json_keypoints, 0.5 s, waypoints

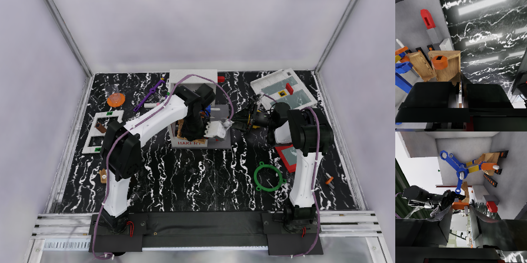R 367 -110 130, 27 96 1, -2 1 -100, 40. L 290 44 125, -5 -20 -98, -97 24 1, 3. Camera -183 11 959, 52 1 -86, 0 -100 -1
{"right": {"points": [335.3, -225.2, 129.3, 367.9, -109.9, 160.1, 366.9, -109.2, 100.4]}, "left": {"points": [297.0, 68.4, 242.0, 279.5, 47.1, 124.6, 301.5, 41.8, 124.5]}}

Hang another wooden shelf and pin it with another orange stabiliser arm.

{"right": {"points": [335.3, -225.2, 129.1, 367.5, -109.7, 140.0, 367.2, -109.4, 120.0]}, "left": {"points": [318.5, 69.7, 243.1, 300.4, 44.4, 126.7, 319.8, 39.4, 126.5]}}
